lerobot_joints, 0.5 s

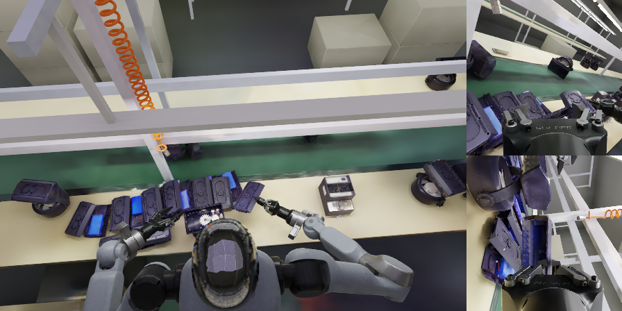R joints -76 23 -7 105 -49 23 32, 381 -134 172, 56 83 -3, 12 -5 99, 9. L joints 125 -54 -71 -130 -62 32 39, 320 212 262, 64 -70 -31, -53 -70 48, 77. Camera -105 -18 1390, 51 -2 -86, -7 -100 -2
{"right_j1.pos": -76.4, "right_j2.pos": 23.4, "right_j3.pos": -7.0, "right_j4.pos": 104.7, "right_j5.pos": -49.2, "right_j6.pos": 22.8, "right_j7.pos": 31.9, "right_grip.pos": 8, "left_j1.pos": 125.0, "left_j2.pos": -53.8, "left_j3.pos": -70.6, "left_j4.pos": -130.2, "left_j5.pos": -62.3, "left_j6.pos": 31.5, "left_j7.pos": 38.8, "left_grip.pos": 75}

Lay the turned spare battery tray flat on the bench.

{"right_j1.pos": -86.9, "right_j2.pos": 19.7, "right_j3.pos": -5.1, "right_j4.pos": 113.9, "right_j5.pos": -17.2, "right_j6.pos": 16.7, "right_j7.pos": 30.9, "right_grip.pos": 0, "left_j1.pos": 112.8, "left_j2.pos": -40.0, "left_j3.pos": -55.7, "left_j4.pos": -130.6, "left_j5.pos": -81.2, "left_j6.pos": 28.0, "left_j7.pos": 26.8, "left_grip.pos": 74}
